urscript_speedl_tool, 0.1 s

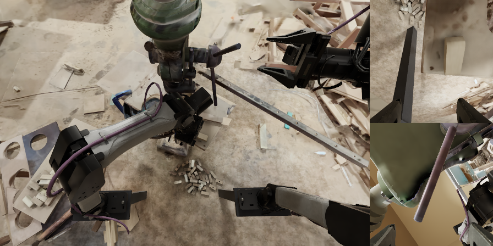R 188 290 269, -93 17 32, -3 84 -54, 57. L 44 617 174, 28 96 -7, 42 -5 91, 45. Camera 718, 1 94 35, 100 -1 0

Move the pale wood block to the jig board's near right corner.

speedl(in_tool([0.000, 0.000, 0.000, 0.00, 0.00, 0.00]), a=5) # right
rq_move(89) # right
speedl(in_tool([-0.005, 0.003, -0.002, 0.00, 0.00, 0.00]), a=5) # left
rq_move(124) # left
